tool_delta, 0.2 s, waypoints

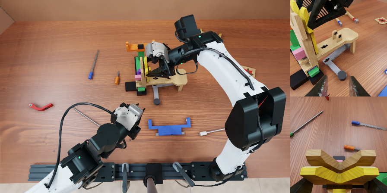R 12 596 308, -81 58 -6, -8 -1 100, 60. L -20 597 151, 57 35 74, 79 2 -62, 25. Camera 787, 0 95 31, 100 0 0

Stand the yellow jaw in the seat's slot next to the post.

R498500501500500500489 L500500500500500500501
